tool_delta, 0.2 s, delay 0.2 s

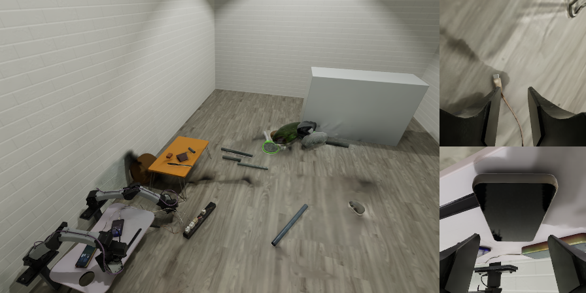R -662 1308 733, -14 98 12, -69 -1 -72, 86. L -409 1560 1297, 8 73 68, 90 -35 26, 34. Camera 1611, 0 56 83, 100 0 0

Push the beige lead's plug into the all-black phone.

R500500500500500500501 L495479511504506505501
